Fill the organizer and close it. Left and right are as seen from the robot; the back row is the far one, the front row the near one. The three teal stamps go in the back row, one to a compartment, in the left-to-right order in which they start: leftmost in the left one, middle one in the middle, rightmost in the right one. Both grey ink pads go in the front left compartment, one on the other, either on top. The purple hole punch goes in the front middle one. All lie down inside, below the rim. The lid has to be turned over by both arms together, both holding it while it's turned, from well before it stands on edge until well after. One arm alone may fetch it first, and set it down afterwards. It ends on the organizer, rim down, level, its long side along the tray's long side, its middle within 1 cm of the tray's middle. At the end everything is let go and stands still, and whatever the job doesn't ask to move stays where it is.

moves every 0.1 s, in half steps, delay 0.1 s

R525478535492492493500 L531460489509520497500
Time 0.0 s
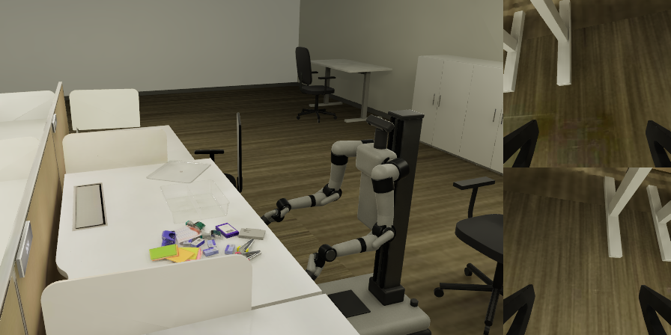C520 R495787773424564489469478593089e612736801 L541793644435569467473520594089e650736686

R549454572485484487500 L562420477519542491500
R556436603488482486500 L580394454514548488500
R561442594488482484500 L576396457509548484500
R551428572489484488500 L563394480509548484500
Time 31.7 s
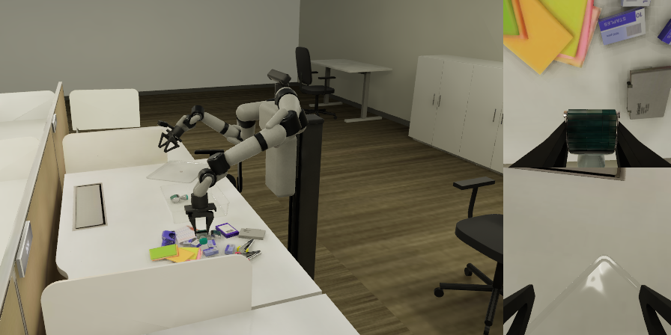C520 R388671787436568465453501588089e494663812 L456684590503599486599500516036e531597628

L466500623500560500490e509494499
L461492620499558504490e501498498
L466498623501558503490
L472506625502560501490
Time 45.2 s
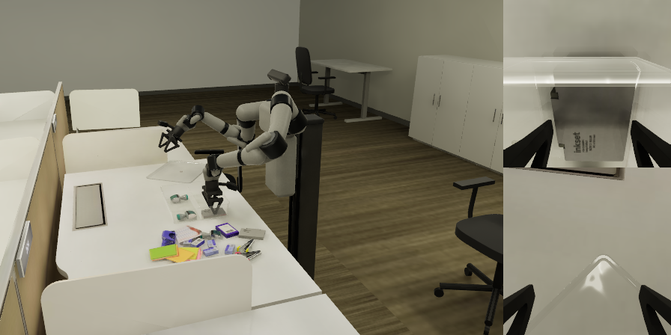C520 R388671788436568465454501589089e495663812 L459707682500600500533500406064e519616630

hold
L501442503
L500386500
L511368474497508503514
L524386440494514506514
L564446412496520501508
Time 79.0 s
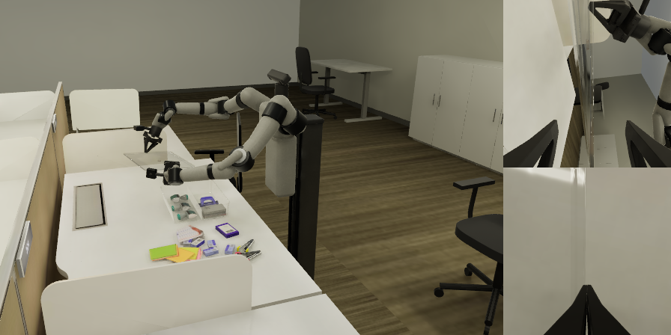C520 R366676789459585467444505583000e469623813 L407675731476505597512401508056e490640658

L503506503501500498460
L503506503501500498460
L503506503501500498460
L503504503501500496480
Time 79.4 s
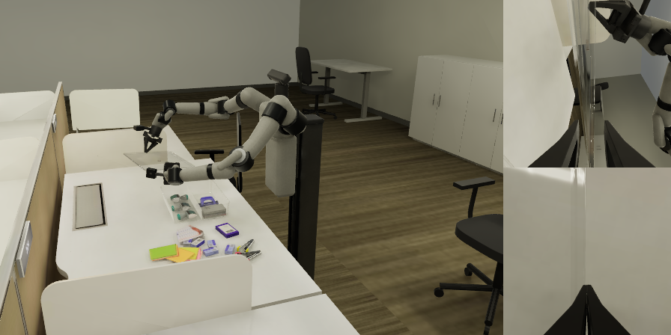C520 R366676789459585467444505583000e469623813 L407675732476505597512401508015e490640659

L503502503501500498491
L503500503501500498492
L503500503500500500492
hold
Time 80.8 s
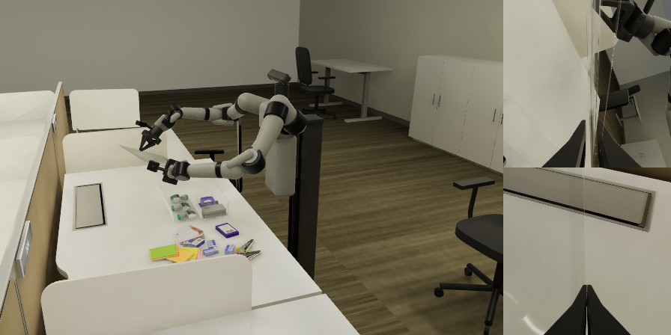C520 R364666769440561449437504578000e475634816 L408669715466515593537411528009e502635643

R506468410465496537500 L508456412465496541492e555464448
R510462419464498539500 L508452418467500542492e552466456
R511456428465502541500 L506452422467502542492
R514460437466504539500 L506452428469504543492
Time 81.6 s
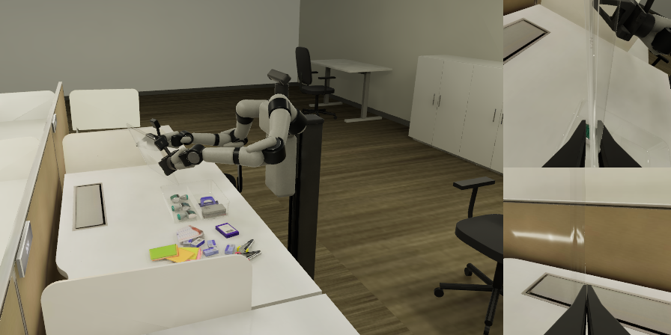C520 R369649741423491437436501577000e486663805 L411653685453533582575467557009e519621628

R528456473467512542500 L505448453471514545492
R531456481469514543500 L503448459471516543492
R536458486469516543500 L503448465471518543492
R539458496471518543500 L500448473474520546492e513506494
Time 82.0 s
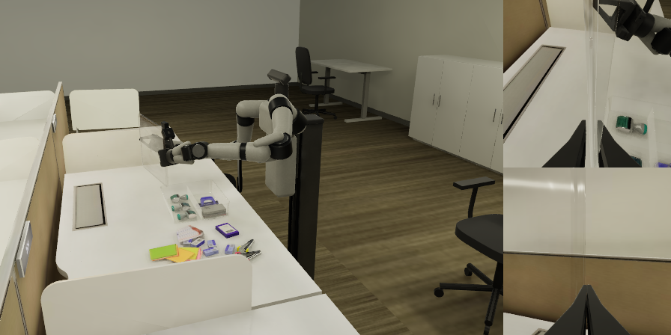C520 R375640736427454449444498582000e489673793 L411643676449535579585504553009e525616626

R542458499473520544500 L499448477476522547492e506514496
R544462506475522544500e502522417 L499452483478524548492
R547462511475524544500 L497452489478526548492
R551458517479526546500 L496446501481528551492
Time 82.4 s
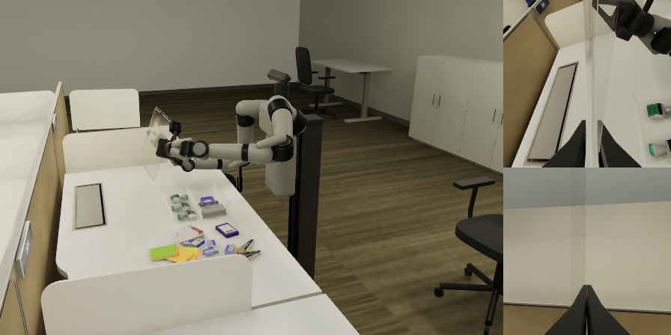C520 R385632736442425469456496590000e489678778 L410634671450532580584541536009e525619625

R553454524480528548500 L493444508483530551492
R556456527484530548500 L491448514488532551492
R558458529487530546500 L491450520490532549492
R558460534490530545500 L491452529493532548492
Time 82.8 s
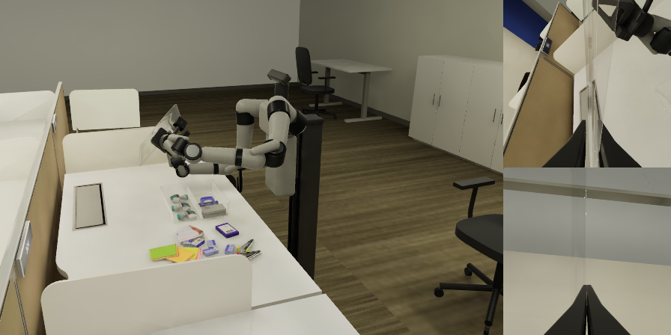C520 R397623740469406487477494597000e486678764 L409625671457524587568572514009e517625629

R558462534492530544500 L489452534495534547492
R550466529495526536500e481478443 L491460533498530539492
R538470525495520528500e483478455 L491460533498524533492
R518482510498510514500 L496476518498512518492
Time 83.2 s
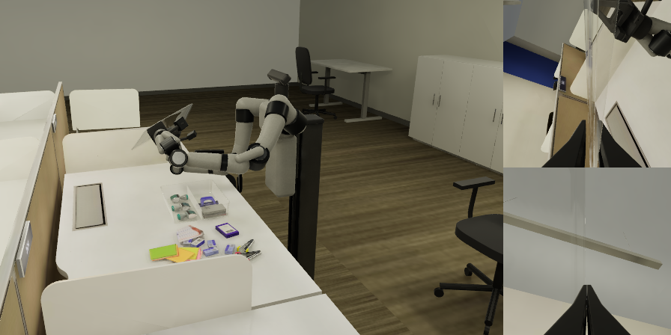C520 R410616747496400494498494600000e483675754 L407618677470515594547589501009e503630638

R501492503 L499486508498504508492
R496500499498500499530 L502492501
R497500497501500498530 L503490499
R499498497500500500522 L501490498
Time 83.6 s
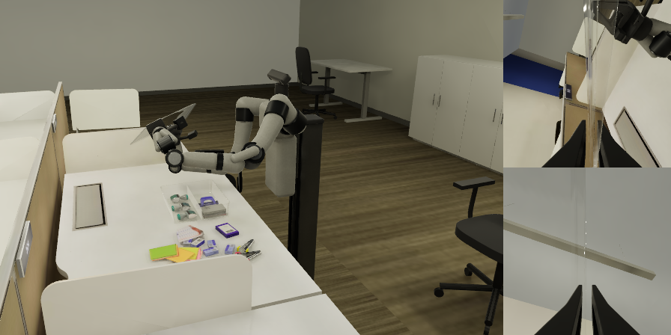C520 R411615748500400496501496600017e482673751 L407616679472514595542591499009e500630641

L501492498
L501494498
L501496498
L500496500
hold
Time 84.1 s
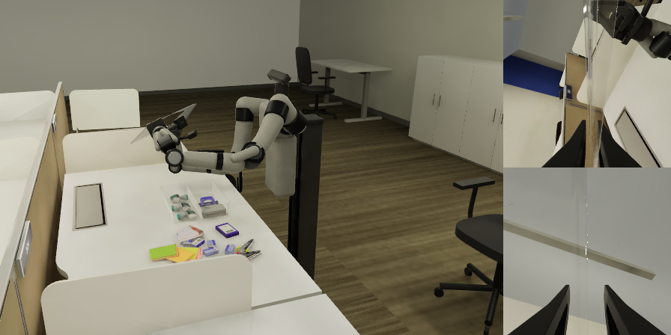C520 R411615748500400496501496600029e482673751 L407616679473514595541591499009e500630641

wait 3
R499540510502496494500
R496582518506492487500
R488580544514478469500
R485556560522466452500
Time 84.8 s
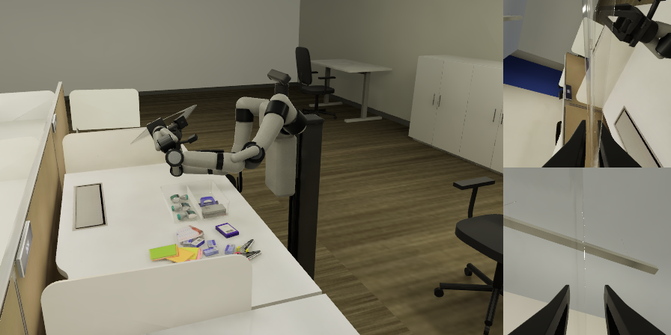C520 R410623749494400493496493600029e483674760 L407616679473514595541591498009e501631640

R485532573526462445500 L526522492499492508492
R483530570529460444500 L551546485499484516492
R484528562531458443500e552414700 L567570476499480516492e606544446
R484530556536456440500e539374683 L565584469498480514492e606550459
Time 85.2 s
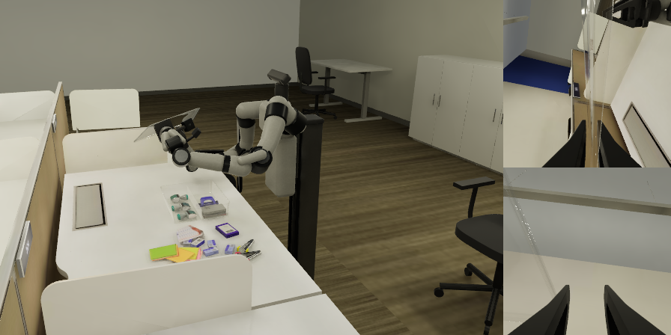C520 R406629764466409475467487593029e494671799 L413619679466512593532595499009e509635635

R492536544539456445500 L568572472497480516492
R493538534543456447500e478282627 L568566478499480516492
R502532526546454450500e397198559 L566570484499482516492
R506540513551448447500e396206510 L563578481499480515492
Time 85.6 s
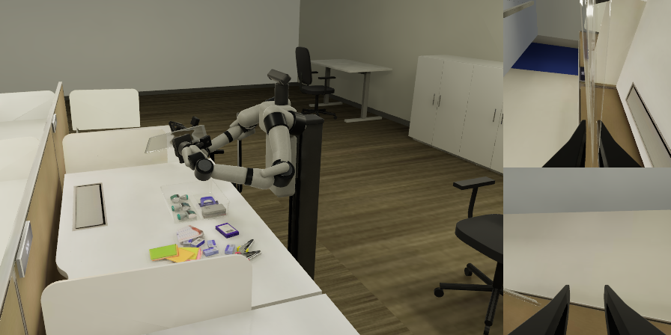C520 R404633774451430448440483578029e496643825 L426631673451509587517598499009e529646631

R507550504564444445500e416232479 L561582486502484513492
R508530520573448456500e456276467 L559582492503486511492
R513502517569450470500e486334466 L550584495503488509492
R515500501558456477500 L546580500505490510492
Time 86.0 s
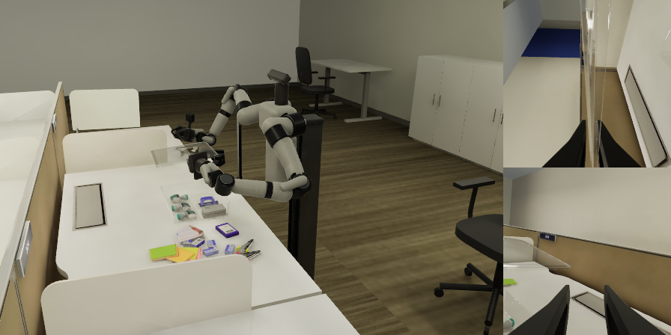C520 R407643774460472413412485545029e485605826 L438646669440506580507600498009e544660636

R523520482551458479500 L537582504504492508492
R531536481552456477500 L532582504504494508492
R531532476552456481500 L523584507505496504492
R531534474555456486500 L515582505506496502492
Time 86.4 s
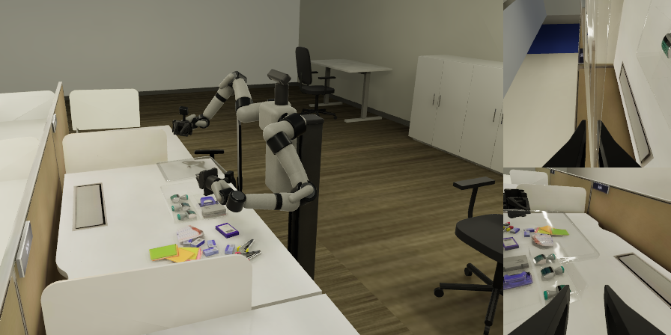C520 R412646770489511401401487509029e483589820 L445664670437503578501600498009e550672648

R536538472555456486500 L508570507
R537540470555456486500e483468469 L503558503e493516527
R525526483533474490500e492484485 L502548501e495506515
R509510497510494495500 L502546501
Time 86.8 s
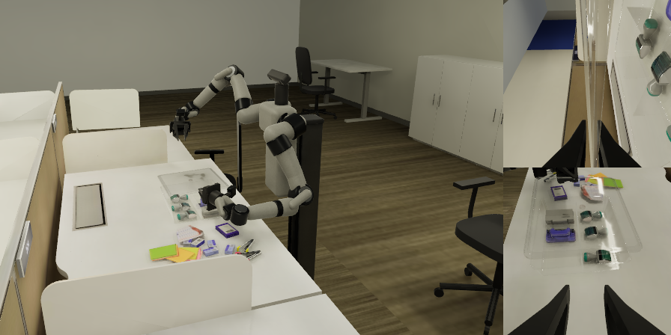C520 R417652764520546414403496476029e480582814 L447679670435502576501600498009e549678657

R505508504 L501526503
R502506501 L497500503
R502506501 L497488501
R502506501 L497490501
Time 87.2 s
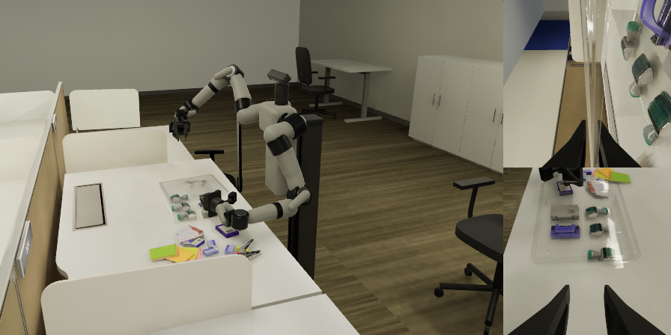C520 R418652764522548415404498474029e479581813 L447685670436503577502600499009e548679659

L499492502
L497492501e504494493
L499492502e504494493
hold
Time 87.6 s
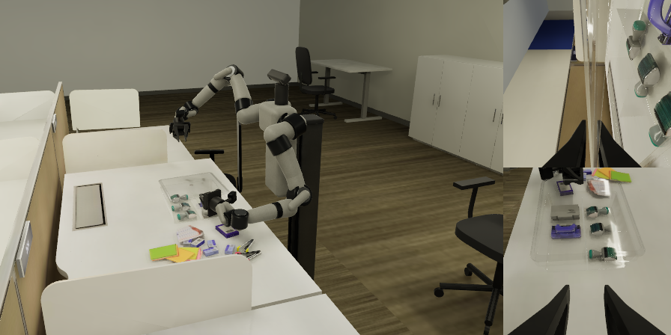C520 R418653764522548415403499474029e479581813 L447683670436500576501600500009e548679659

hold
hold
hold
hold
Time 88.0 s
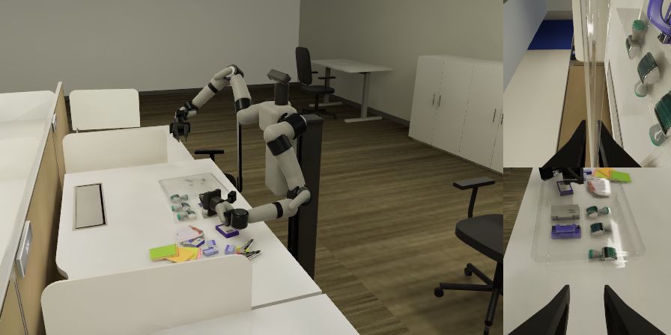C520 R418653764522548415403499474029e479581813 L447683670435501576501600500009e548679659

hold
hold
L504508501
L506516502
L506520502e506496496
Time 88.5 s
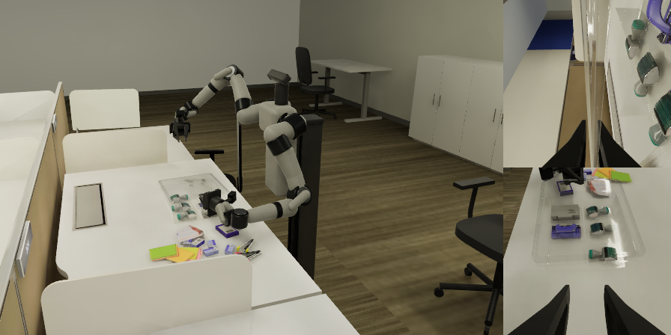C520 R418653764522548415403499474029e479581813 L447684671436501576501600499009e548679659

L504522499e507494492
L503526499
L501524498
L499510502
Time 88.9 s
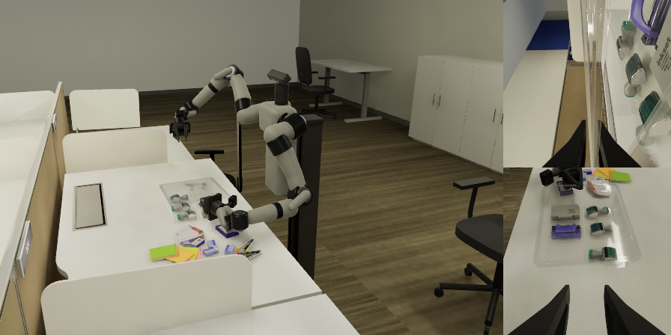C520 R418653764522548415403499474029e479581813 L448689670435502576501600498009e549679659

L502502501e502496494
L502498501500502500514e502494492
L503502499500500500511
L499500497500500500509
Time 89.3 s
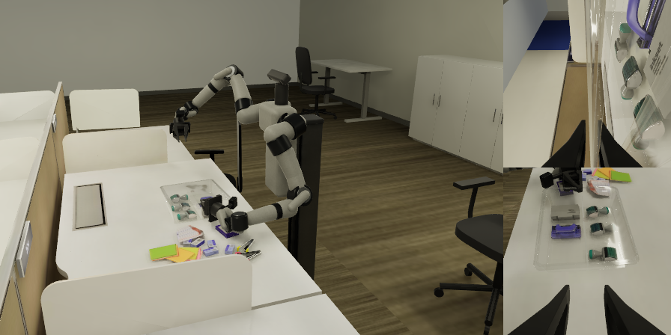C520 R418653764522548415403499474029e479581813 L448690671436500577501600500014e548679659

hold
hold
hold
L506502489
L509504478
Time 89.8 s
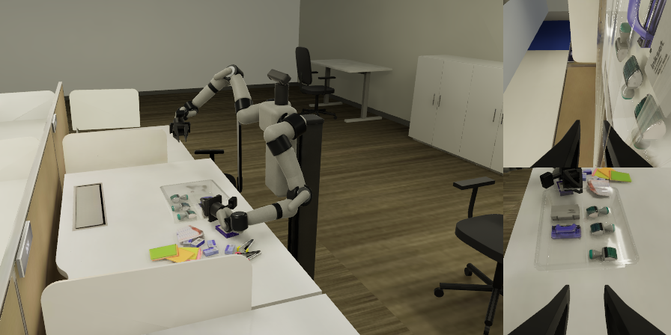C520 R418653764522548415403499474029e479581813 L448690671436500577500600500019e548679659

L510506470
L510504470
L512500464e505482472
L515498454e507476465
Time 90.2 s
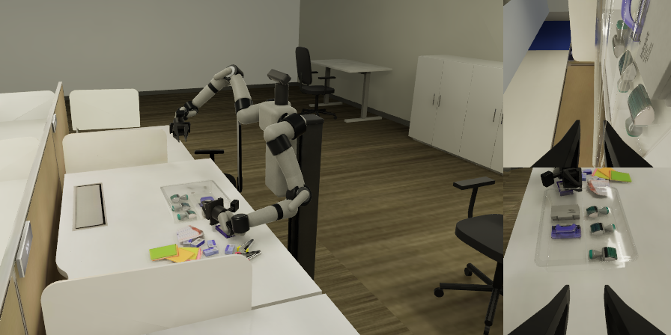C520 R418653764522548415403499474029e479581813 L450691666436499577500600501019e548678657

L533466433496498499531
L548430419498500499531
L559416410496500499518
L561418415
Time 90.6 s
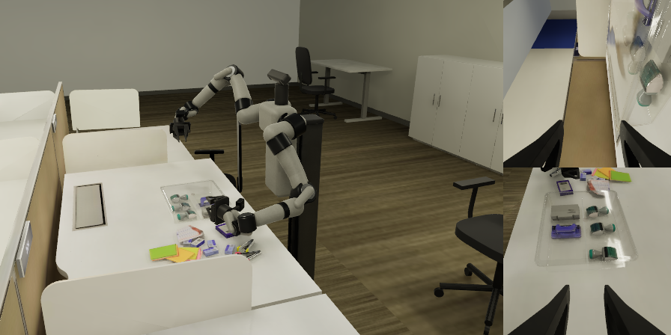C520 R418653764522548415403499474029e479581813 L457681652435498576499600501047e551672649

L539458452
L516496489497502495500
L504510506
L503508503
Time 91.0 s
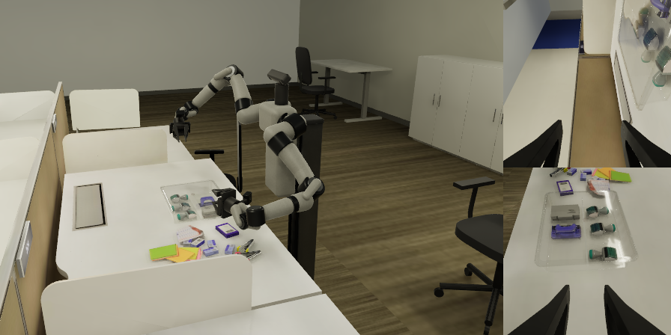C520 R418653764522548415403499474029e479581813 L463672643435500576499600499048e557664641

L503506503
L501506503
L501504503
hold
hold
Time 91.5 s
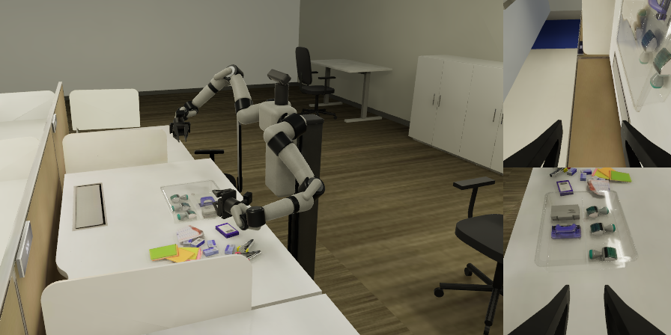C520 R418653764522548415403499474029e479581813 L463673643436500576500600499048e557664641

hold
hold
hold
hold
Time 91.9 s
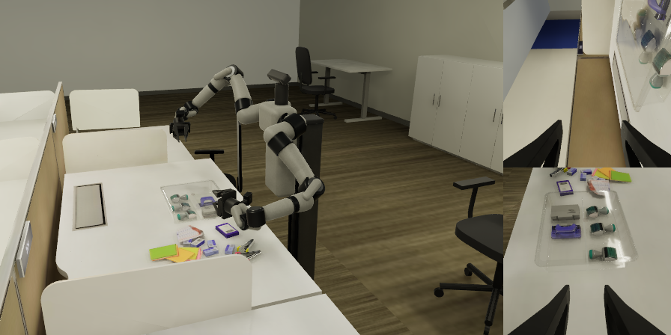C520 R418653764522548415403499474029e479581813 L463673643436500576500600499048e557665641

hold
hold
hold
hold
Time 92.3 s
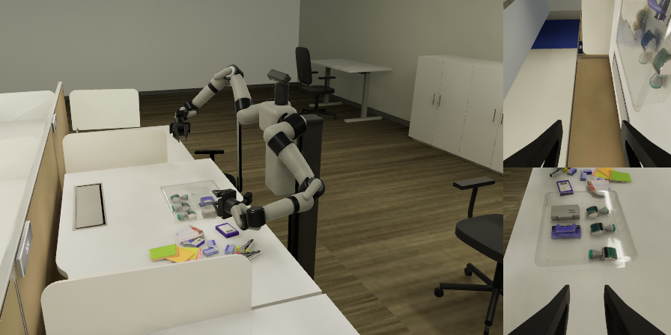C520 R418653764522548415403499474029e479581813 L463673643436500576500600499048e557665641

hold
hold
hold
hold
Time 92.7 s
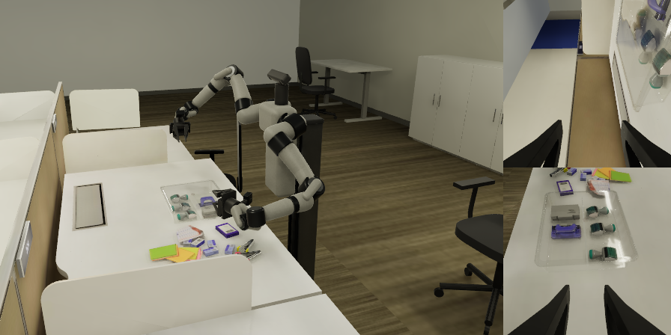C520 R418653764522548415403499474029e479581813 L463673643436500576500600499048e557665641

done
